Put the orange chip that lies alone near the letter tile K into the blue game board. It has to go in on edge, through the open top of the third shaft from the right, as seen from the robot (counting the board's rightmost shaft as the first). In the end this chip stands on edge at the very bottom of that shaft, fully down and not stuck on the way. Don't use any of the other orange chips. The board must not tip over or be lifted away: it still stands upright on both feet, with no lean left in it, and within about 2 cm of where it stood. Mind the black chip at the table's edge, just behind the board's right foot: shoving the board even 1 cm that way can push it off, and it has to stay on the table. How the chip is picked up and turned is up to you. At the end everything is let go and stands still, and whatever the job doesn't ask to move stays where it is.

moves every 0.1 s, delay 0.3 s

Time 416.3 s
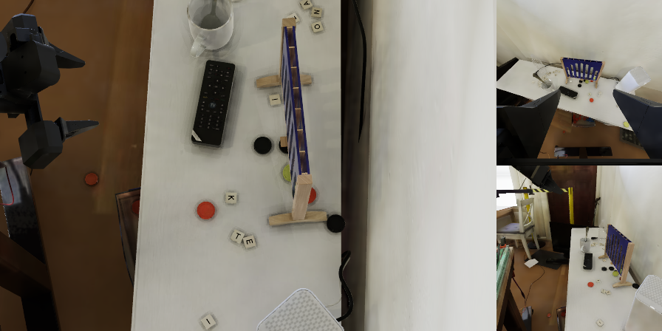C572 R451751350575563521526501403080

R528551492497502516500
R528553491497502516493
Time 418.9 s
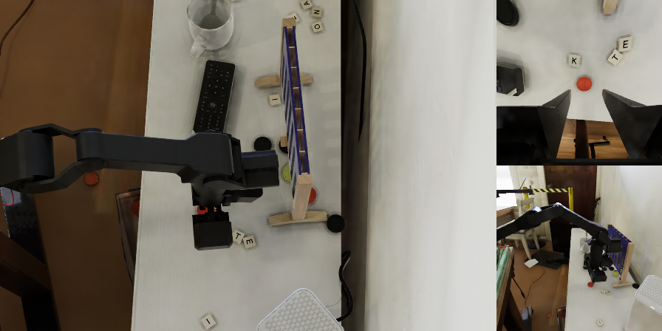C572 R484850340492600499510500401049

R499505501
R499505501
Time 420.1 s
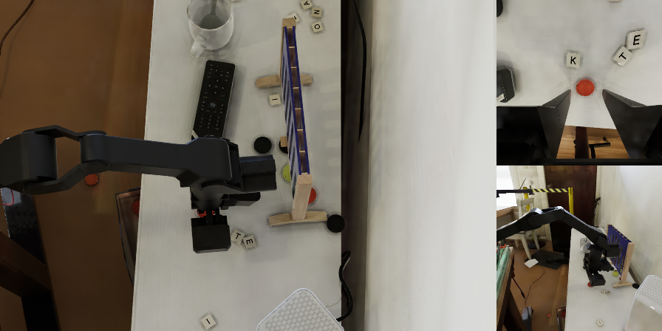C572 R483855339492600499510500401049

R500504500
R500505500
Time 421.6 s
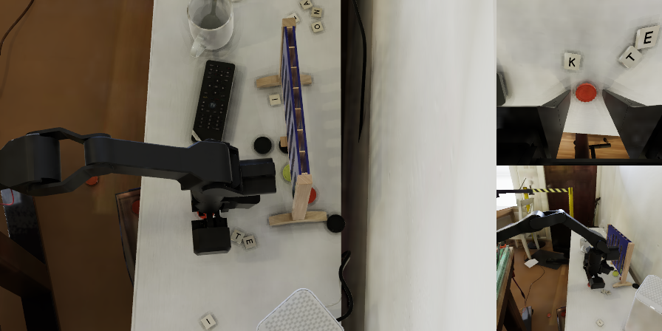C572 R483859339492600499510500401049

R500499500500500500474
R500499500500500500486
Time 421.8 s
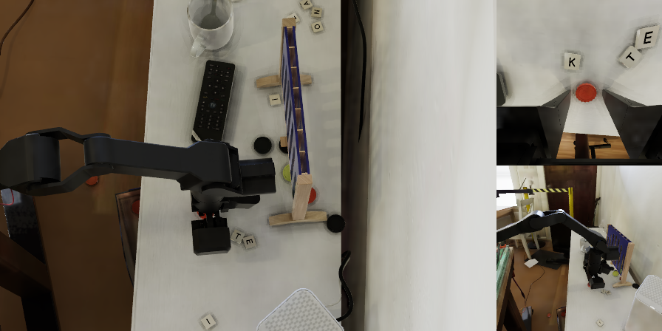C572 R483859339492600499510500401049

hold
hold
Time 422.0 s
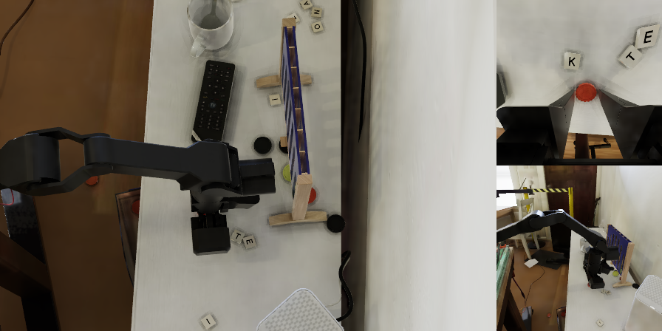C572 R483858339492600499510499401027

R500500500500500500495
R500492500500500498505
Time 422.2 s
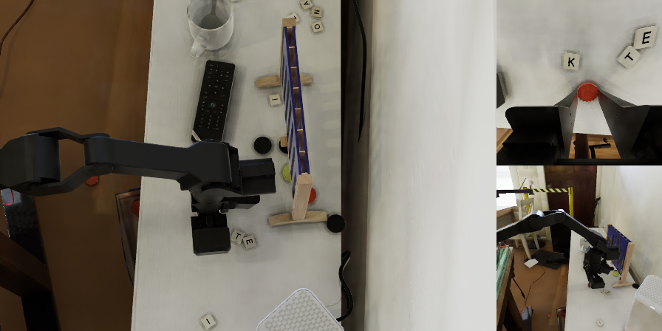C572 R483858339492600499510500401028

R500482500500500496500
R501472501501500490500
R502466501501501484500
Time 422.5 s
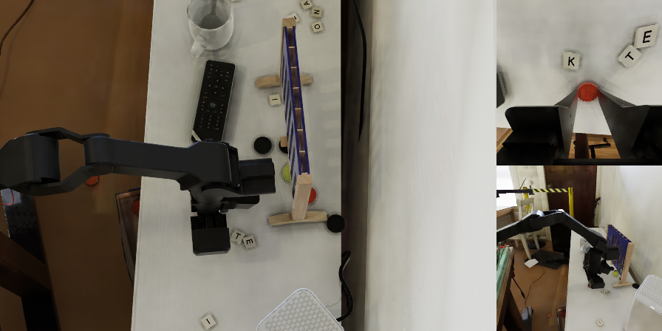C572 R482858339492600499510500401028

R503460503502501480500
R504456504502501478500
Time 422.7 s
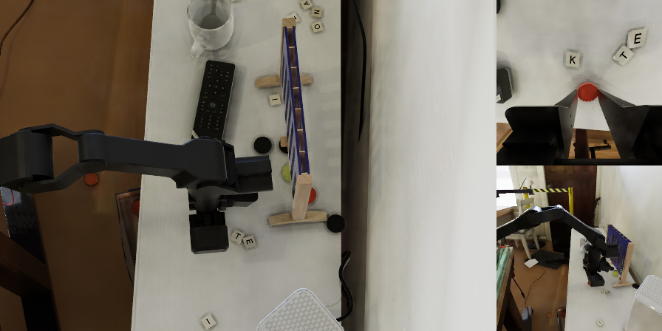C572 R482852339498600499511500401028

R504454505502501477500
R504453506502501476500
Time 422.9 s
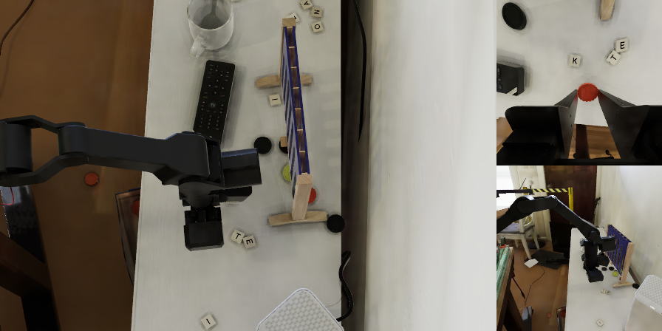C572 R483847340508600501510500400028

R505453507502501476500
R506454508502501476500
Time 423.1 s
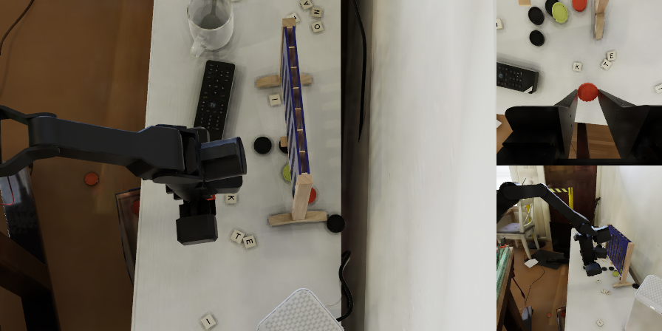C572 R484835341527596502509500400028

R507455509502501477500
R508455511501501477500
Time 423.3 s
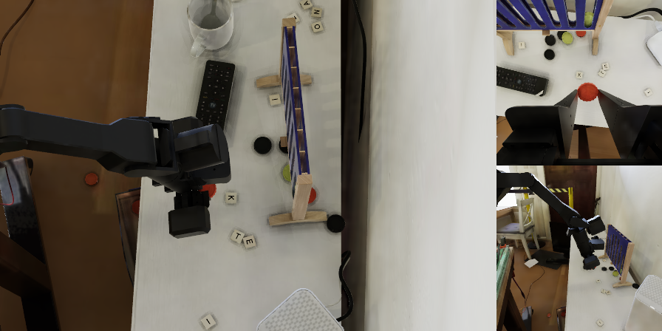C572 R485826343543590504509500400028

R511456513501501477500
R514456514502501476500
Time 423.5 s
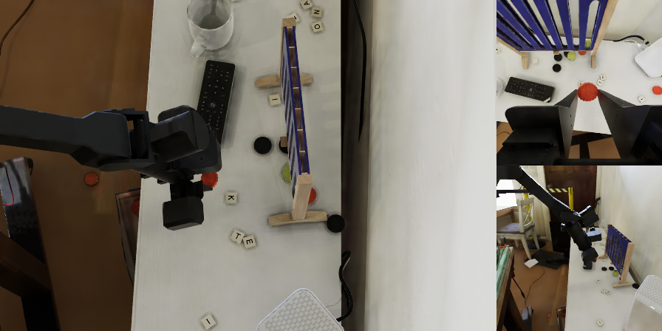C572 R487817345557582505508500400028

R519459516502500476500
R521462517502500477500
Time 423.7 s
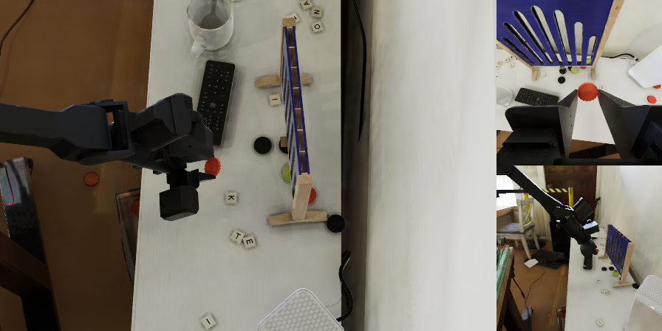C572 R488811346567575505508499400028

R529468518502501477500
R534474518502501476500
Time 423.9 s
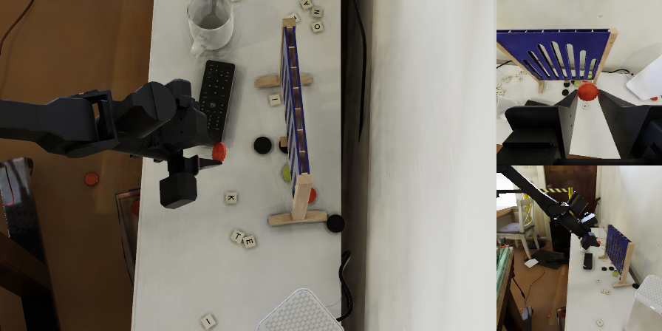C572 R491802350578562506508500400028

R537484514502501478500
R536492511501500480500
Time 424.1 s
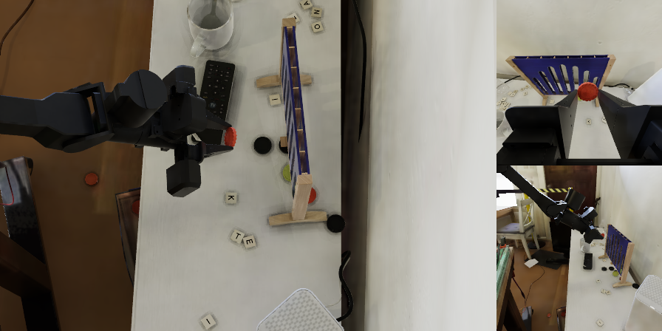C572 R496795353587549506507500400028

R531499506501501484500
R526501504501501487500
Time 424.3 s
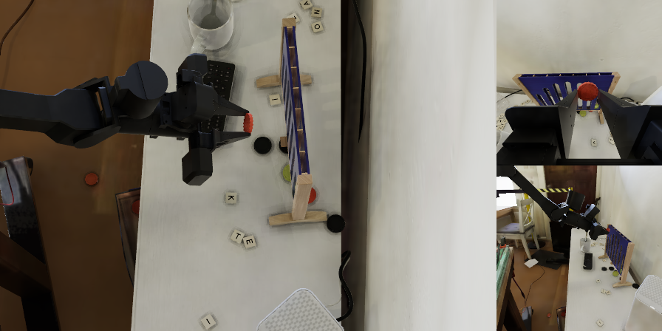C572 R505790358595530507507501400028

R519503502501500493500
R514502502
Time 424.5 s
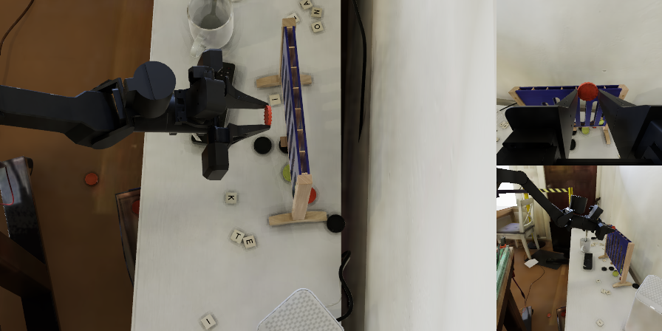C572 R511790359597522507507501400028

R507501500
R503501500
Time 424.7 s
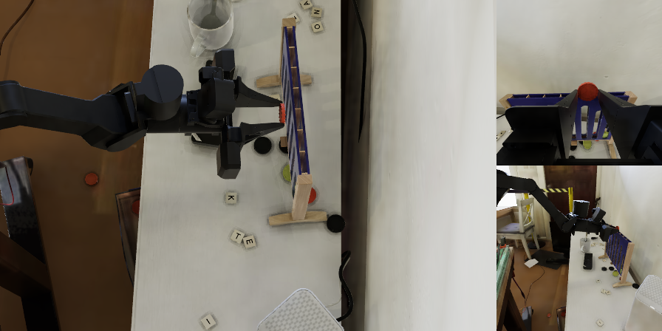C572 R515791360599514506506501400028

hold
hold
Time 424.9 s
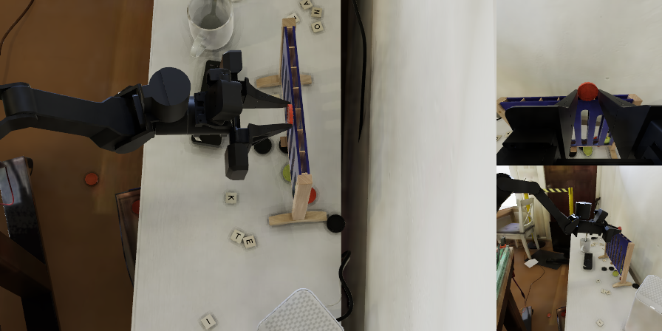C572 R518792360599513506506501400028

hold
hold
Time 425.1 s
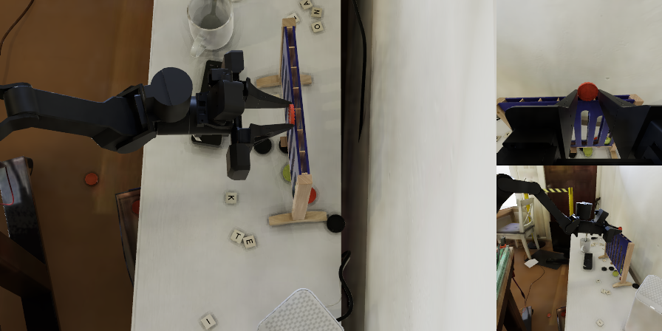C572 R518792360599513506506501400028

R502499500
R504499501
R504501501
R504501500
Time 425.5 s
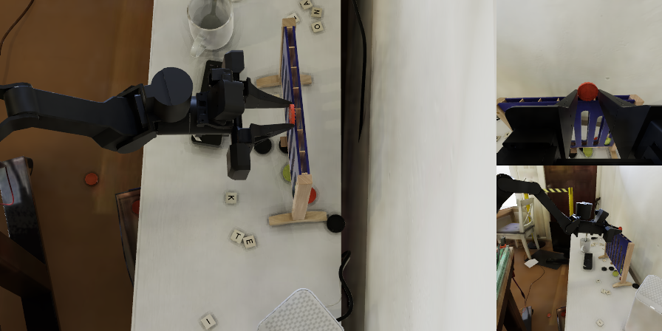C572 R518792360599513506506501400028

R504501500
R504501500
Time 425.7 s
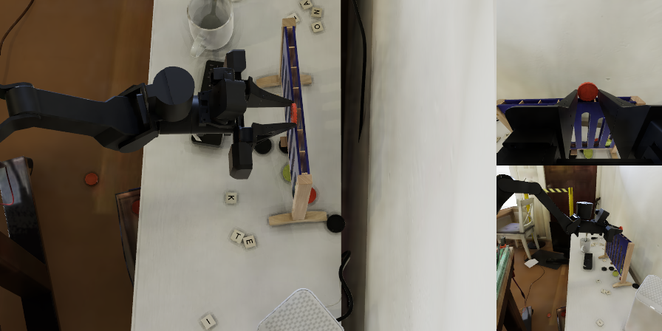C572 R519792360599513506506501400028

R504502501
R504503501
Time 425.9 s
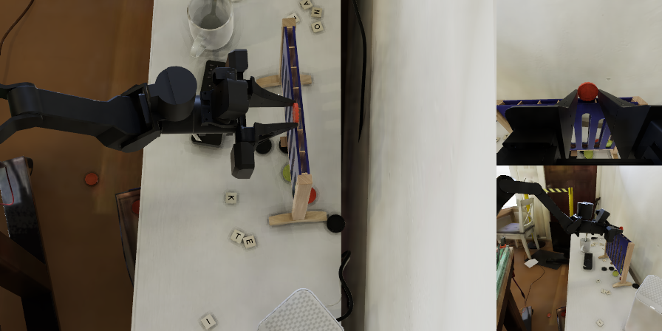C572 R520792360599513506506501400028

R503502501
R502502500
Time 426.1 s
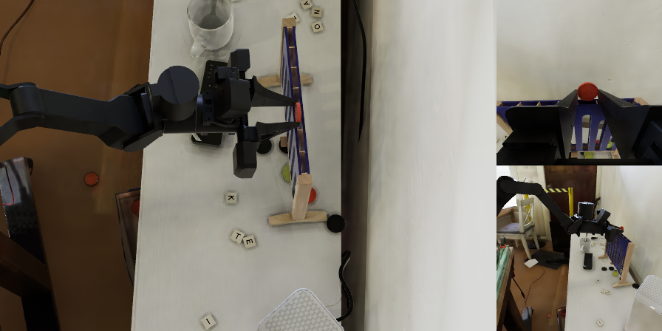C572 R521792360599513506506501400028

R501502499
R500503499
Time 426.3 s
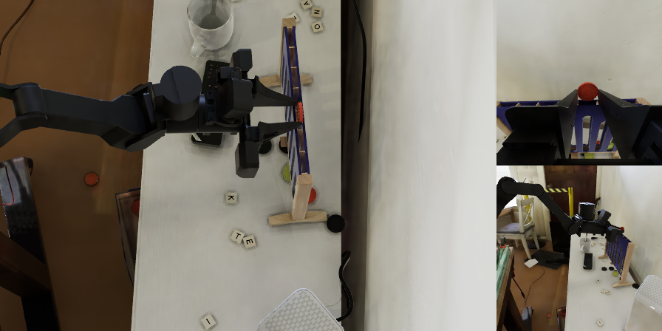C572 R521792361599513506506501400028

R500504499
R500505500
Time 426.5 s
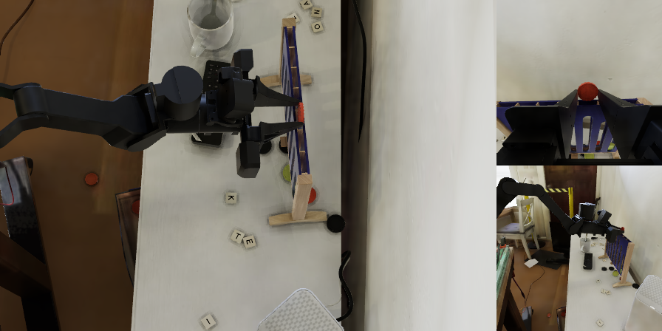C572 R522793361599513506506501400028

R500505499
R500504499
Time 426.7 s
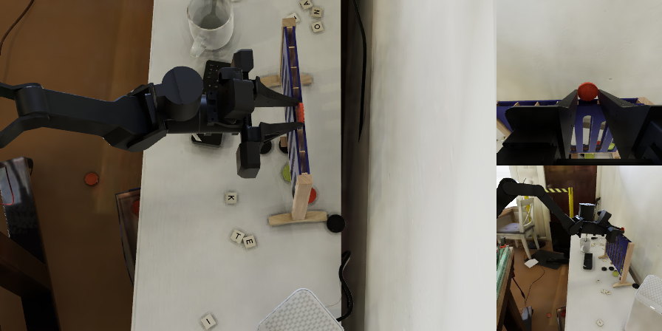C572 R522793361599513506506501400028

R500503499
R500503500
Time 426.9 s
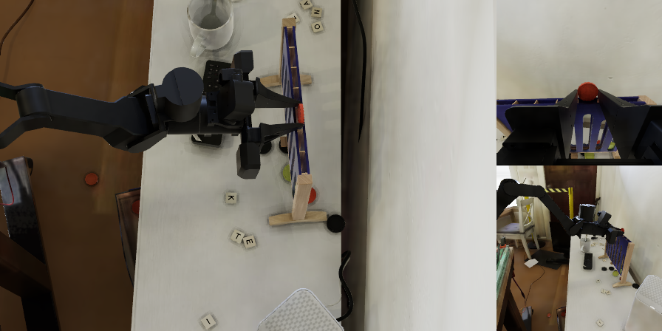C572 R522794361599513506506501400028

hold
hold
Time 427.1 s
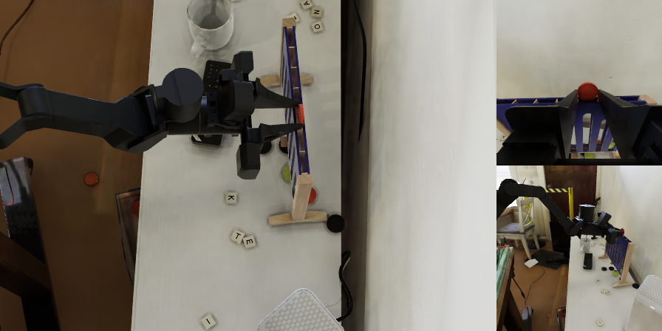C572 R522795361599513506506501400028

hold
hold
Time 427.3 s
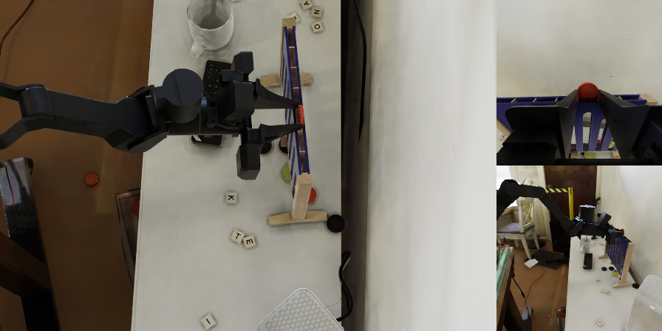C572 R522795361599513506506501400028

R500500500500500500522
R500500499500501500522
R500500500500500500514
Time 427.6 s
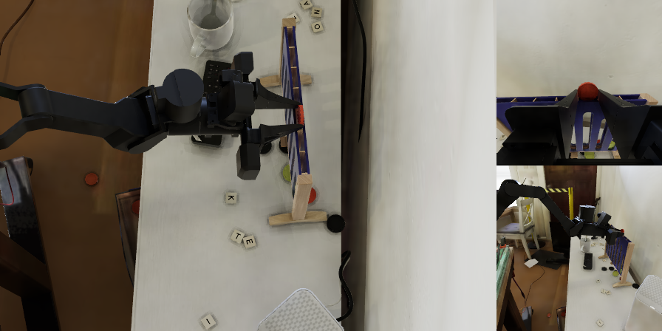C572 R522795361599513506506501400028

hold
hold
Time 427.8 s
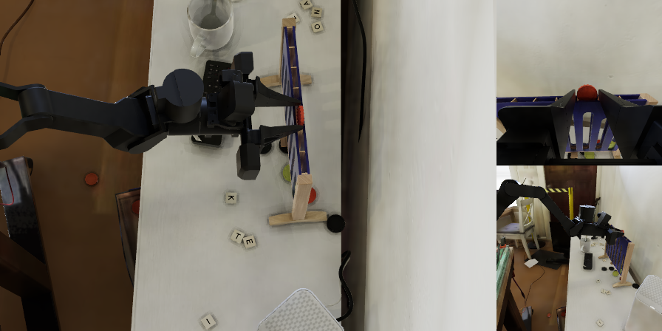C572 R522795361599513506506501400053

hold
hold
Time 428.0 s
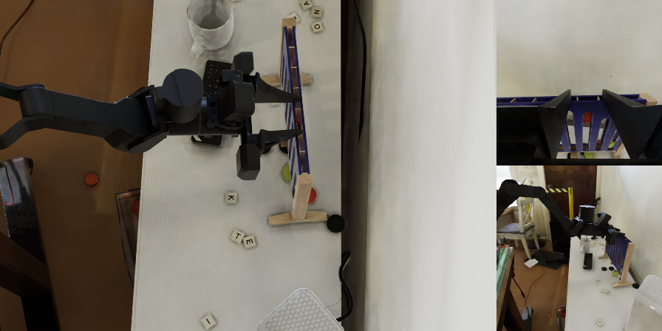C572 R522795361599513506506501400048

R494497500
R489493500
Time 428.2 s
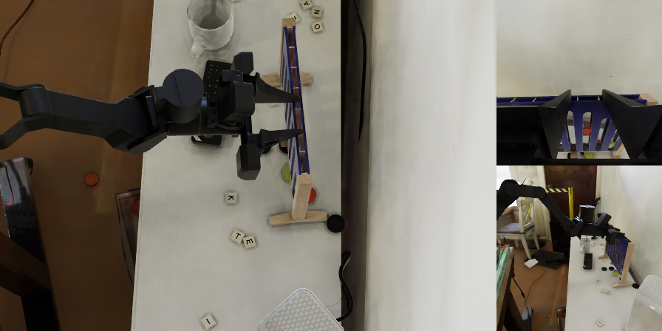C572 R522795361599513506506501400048

R480490499500500502500
R474487498500500503500
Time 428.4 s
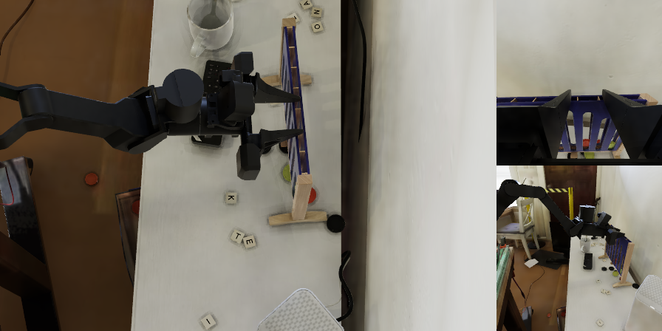C572 R521795360599514506506501400048

R470489498500500506500
R470491497499500508500
